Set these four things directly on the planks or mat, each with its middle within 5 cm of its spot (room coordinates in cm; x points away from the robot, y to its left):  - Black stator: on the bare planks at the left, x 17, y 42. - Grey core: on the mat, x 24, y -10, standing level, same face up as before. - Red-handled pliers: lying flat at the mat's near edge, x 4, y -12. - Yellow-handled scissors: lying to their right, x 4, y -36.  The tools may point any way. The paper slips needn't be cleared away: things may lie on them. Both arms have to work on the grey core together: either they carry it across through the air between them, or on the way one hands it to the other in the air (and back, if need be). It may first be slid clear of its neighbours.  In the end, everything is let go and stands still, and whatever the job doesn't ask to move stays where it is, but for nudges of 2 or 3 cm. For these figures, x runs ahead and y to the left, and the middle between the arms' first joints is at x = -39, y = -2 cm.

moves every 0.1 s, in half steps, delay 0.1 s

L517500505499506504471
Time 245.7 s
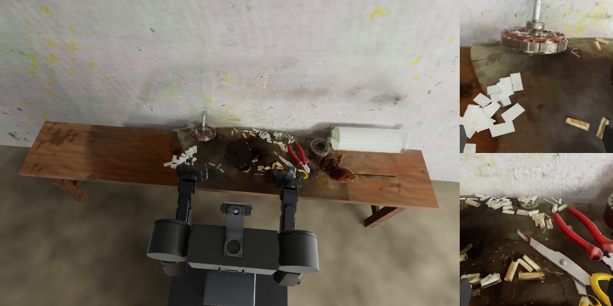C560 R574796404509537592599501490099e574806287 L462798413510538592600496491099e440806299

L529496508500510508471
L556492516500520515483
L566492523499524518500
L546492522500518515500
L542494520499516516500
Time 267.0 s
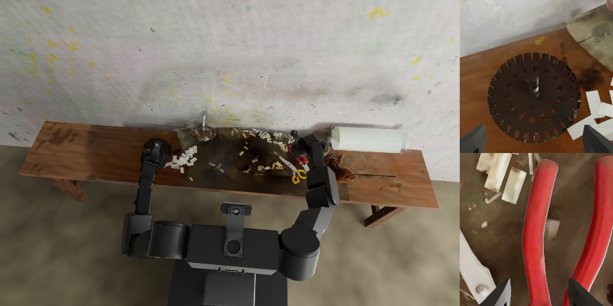C560 R598820438495599513591499540041e608759355 L415789423492559580593532486070e401787313

R487516502
R482514505
R477514506
R477514506
R477516506
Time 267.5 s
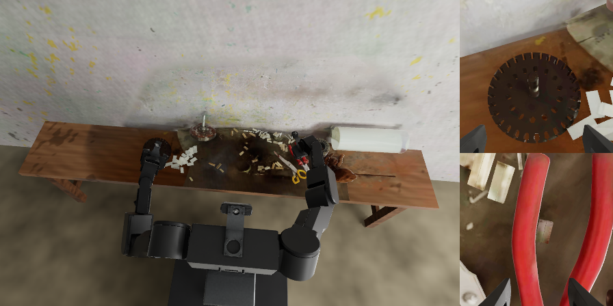C560 R599824438495599513592499540041e607758356 L415789423492559580593532486070e401787313

R479516507
R477514506
R478516504
R480518503
R480516503
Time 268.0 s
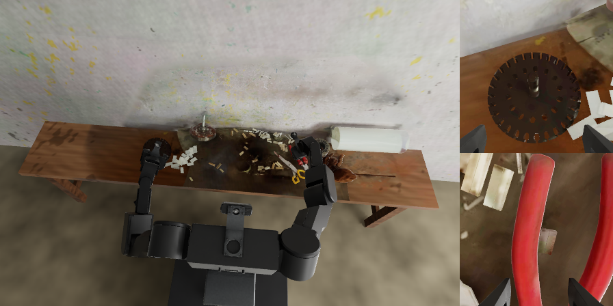C560 R598827438495599513592499540041e605758357 L415789423492559580593532486070e401787313

R482516503
R480518503
R481518501
R480520498
R477524491
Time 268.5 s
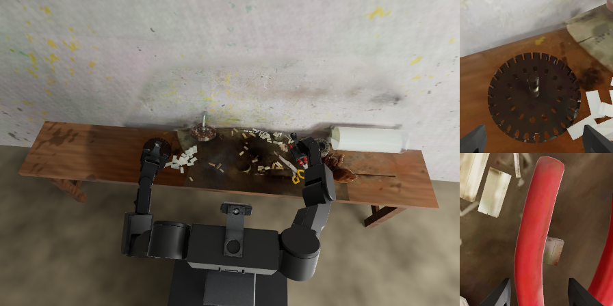C560 R598828439495599514591499541041e604757358 L415789423492559580593532486070e401787313

R500500500500500500500
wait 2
R497504497
R497508495
R496512493
R495510494500500500460
R495508494500500500460
R495508494500498500472
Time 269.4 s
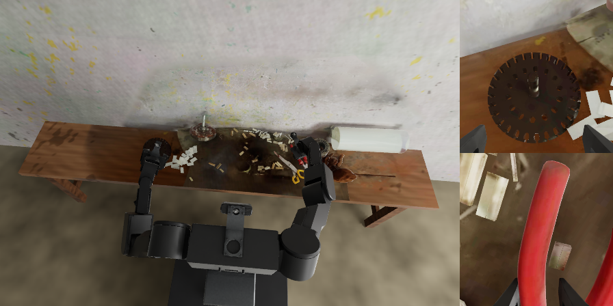C560 R598828440496599515592498540018e604757359 L415789423492559580593532486070e401787313

R495508494500498500483
R495508494500498500483
R495508494498498499483
R495496496
R496482499
R494454500
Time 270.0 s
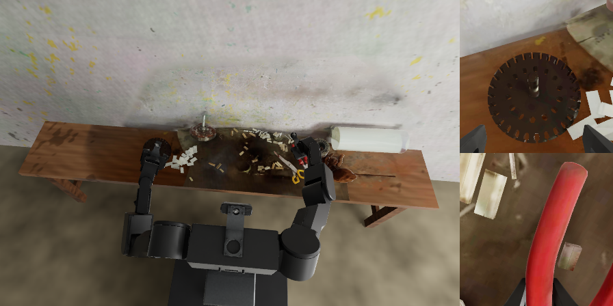C560 R599828439497599512592498540018e605757357 L415789423492559580593532486070e401787313

R492428506
R459420497509484505490
R425428478509472505490
R410458466509466505490
R409482463507466504490
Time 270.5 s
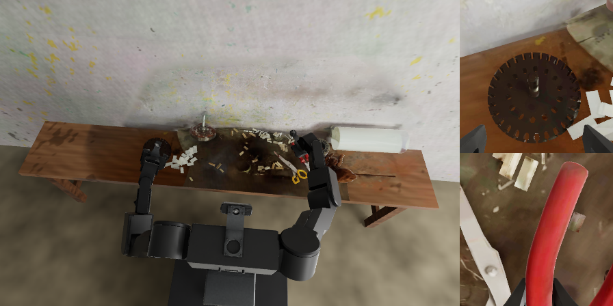C560 R592816433495599511587499550018e610759352 L415789423492559580593532486070e401787313

R424486468506470502490e514508479
R428486467506470502490e519498485
R434488460505468497490
R431486464505472504490
R422492459505470506490
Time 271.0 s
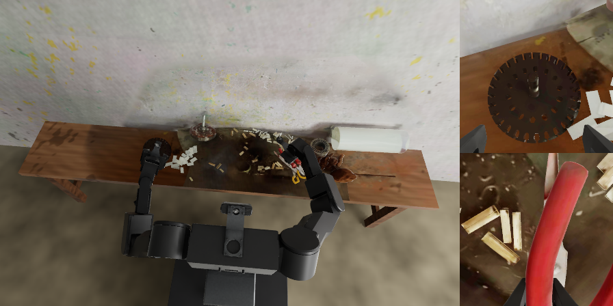C560 R578815425492599511574498567018e613762348 L415789423492559580593532486070e401787313

R422494454503468503490e513488498
R429492459503470503490e515476504
R437488459503468497490
R430478467506470502490
R424478468505470504490
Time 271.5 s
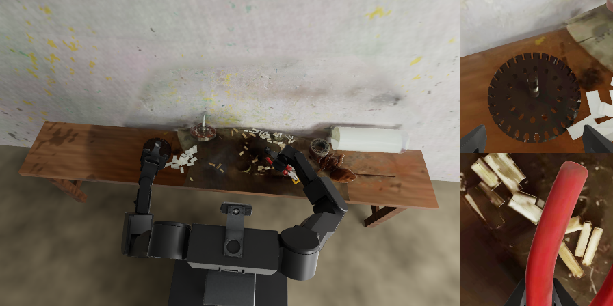C560 R565816415491599508558499582018e614761347 L415789423492559580593532486070e401787313

R420486460503470505490e499480516
R413490454503468505490e498474522
R427484458504466499490
R433478464503470503490
R424484459503470505490
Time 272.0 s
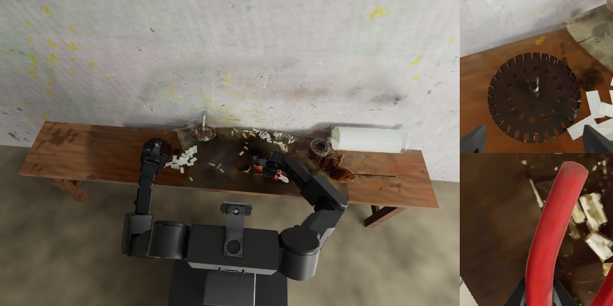C560 R552816405489599505539499592018e613758350 L415789423492559580593532486070e401787313

R420484458503470505490e485478529
R409496455503468505490e477480535
R419502458504468501490
R425508464503474505490
R440502470502480507490
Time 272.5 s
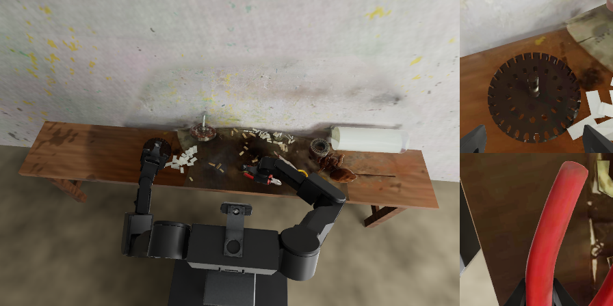C560 R539819398489599504521498598018e610756354 L415789423492559580593532486070e401787313

R462512481500490506490e487492515
R473522484501494504490e490490514
R486524490500494500490
R487512501
R491508504
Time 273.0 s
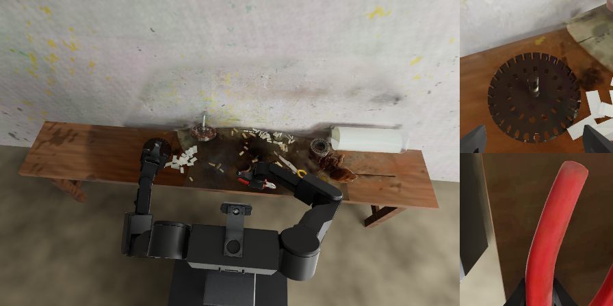C560 R536824395486599504517498599018e608756356 L415789423492559580593532486070e401787313

R488512499
R485514496
R483516495e487502509
R479516492e487502511
R481516493
